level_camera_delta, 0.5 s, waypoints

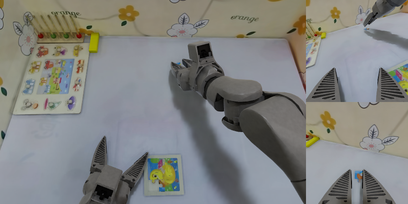R 86 547 396, -23 64 73, 95 0 30, 32. L -84 563 114, 16 59 79, 93 17 -32, 119. Base. Camera 591, 0 91 42, 100 0 0

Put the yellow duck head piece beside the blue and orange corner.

R472473365500444500495 L499506497498500501501 B500500500
